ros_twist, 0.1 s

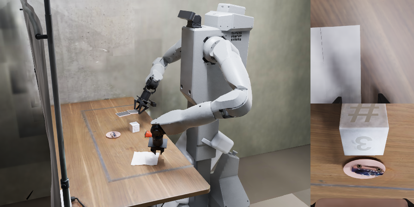R 416 -158 141, 53 8 -85, -15 99 0, 61. L 420 261 40, -16 -35 -92, -89 45 -2, 29. Camera 956 1705 901, -32 -88 -34, -94 34 0

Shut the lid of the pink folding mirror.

right_twist: {linear: {x: 0.000, y: 0.000, z: 0.000}, angular: {x: 0.00, y: 0.00, z: 0.00}}
right_gripper: {position: 0.020}
left_twist: {linear: {x: -0.011, y: -0.022, z: 0.073}, angular: {x: -0.23, y: 0.12, z: -0.04}}
left_gripper: {position: 0.030}
